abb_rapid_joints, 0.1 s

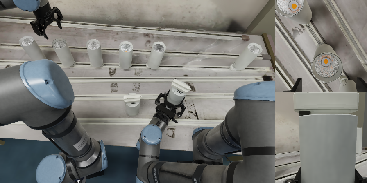R joints -3 -96 -142 -121 27 178, 380 -195 153, 87 -50 -1, -50 -87 1, 76. L joints -67 -108 -76 -87 94 -37, 615 443 277, -3 6 -100, 86 -50 -6, 88. Camera 35 -9 892, 42 2 -91, 7 -100 2
T_ROB_R: MoveAbsJ [-3.3,-95.6,-142.3,-121.2,26.6,178.3], vmax, fine, tool0;
T_ROB_R: g_MoveTo 76.5;
T_ROB_L: MoveAbsJ [-66.8,-107.7,-75.8,-86.8,94.0,-36.9], vmax, fine, tool0;
T_ROB_L: g_MoveTo 87.6;

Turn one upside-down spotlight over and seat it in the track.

T_ROB_R: MoveAbsJ [-5.3,-92.1,-140.2,-127.5,24.8,149.5], vmax, fine, tool0;
T_ROB_R: g_MoveTo 36.4;
